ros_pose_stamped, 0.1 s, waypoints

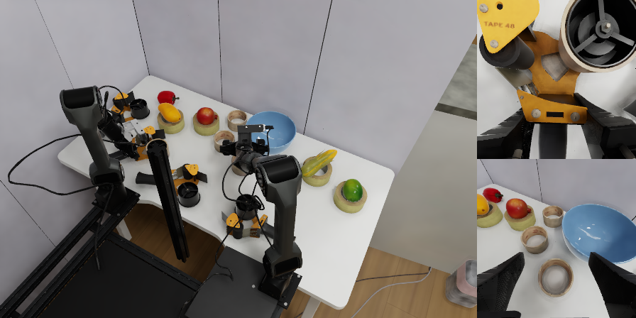R 357 3 148, 73 42 -54, 50 -87 0, 97. L 198 400 42, 27 -15 -95, -45 -89 2, 55. Camera -435 -399 1144, 56 30 -77, 48 -88 1
right_pose: {position: {x: 0.3568, y: 0.0030, z: 0.1484}, orientation: {x: -0.848, y: -0.225, z: -0.463, w: 0.126}}
right_gripper: {position: 0.0966}
left_pose: {position: {x: 0.1977, y: 0.4003, z: 0.0417}, orientation: {x: 0.962, y: -0.225, z: 0.148, w: 0.043}}
left_gripper: {position: 0.0546}

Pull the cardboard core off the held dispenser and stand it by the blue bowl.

right_pose: {position: {x: 0.3575, y: 0.0028, z: 0.1480}, orientation: {x: -0.845, y: -0.227, z: -0.467, w: 0.128}}
right_gripper: {position: 0.0971}
left_pose: {position: {x: 0.2094, y: 0.3977, z: 0.0971}, orientation: {x: 0.962, y: -0.228, z: 0.148, w: 0.034}}
left_gripper: {position: 0.0298}
